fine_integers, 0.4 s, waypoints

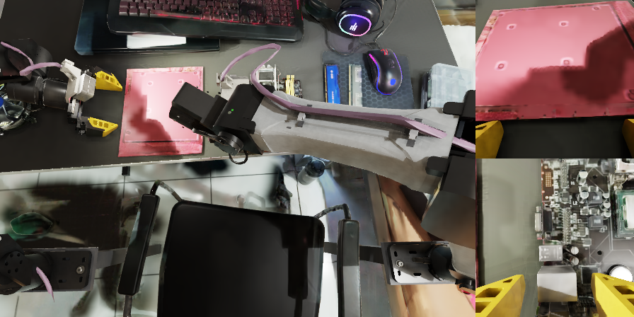R 297 7 30, 49 -2 -87, -1 -100 1, 53. L 358 292 13, 1 -87 -50, -100 0 -2, 94. Camera 60 4 550, 29 -1 -96, -2 -100 0
29686,675,2974,30240,-119,7901,5344,35795,29176,1272,15780,-15958,9313,9440

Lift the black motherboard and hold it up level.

29711,721,2915,30252,-72,7929,5338,35534,29222,682,15909,-15868,9233,9440
